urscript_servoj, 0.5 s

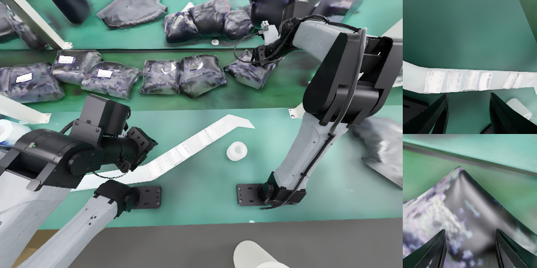R joints -7 129 100 -34 -11 -20, 538 -265 42, 47 14 -87, 27 -96 -1, 58. L joints -20 48 40 -66 9 -66, 143 151 106, 21 -24 -95, 67 -67 32, 49. Camera 50 1 549, 30 -2 -95, -2 -100 2
servoj([-0.1286, 2.2546, 1.7526, -0.6007, -0.1985, -0.3491]) # right
rq_move(106) # right
servoj([-0.3463, 0.8434, 0.7027, -1.1498, 0.1518, -1.1481]) # left
rq_move(127) # left

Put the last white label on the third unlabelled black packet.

servoj([-0.1226, 2.2539, 1.7521, -0.5927, -0.2082, -0.3471]) # right
rq_move(67) # right
servoj([-0.3445, 0.8266, 0.7341, -1.1642, 0.1445, -1.1317]) # left
